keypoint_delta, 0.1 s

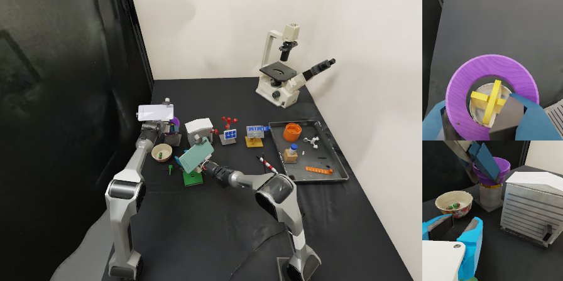R -153 795 591, -65 41 64, 70 2 71, 41. L -226 724 744, 1 63 78, 100 5 -5, 109. Camera 858, -1 75 66, 100 1 0

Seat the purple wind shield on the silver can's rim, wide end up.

R500500500504500503497500497 L500508500492500500512503500
